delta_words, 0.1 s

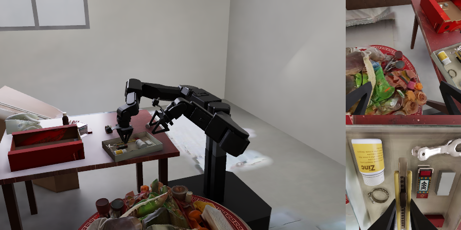R -270 726 1559, -1 100 0, -52 -1 85, 19. L -94 547 1322, -78 61 -15, -19 0 98, 99. Base. Camera 803, 0 34 94, 100 0 0

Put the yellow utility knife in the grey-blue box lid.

R left 1 down 14 near 2 tipaway 0 close 19 L right 0 tipaway 0 B500500500
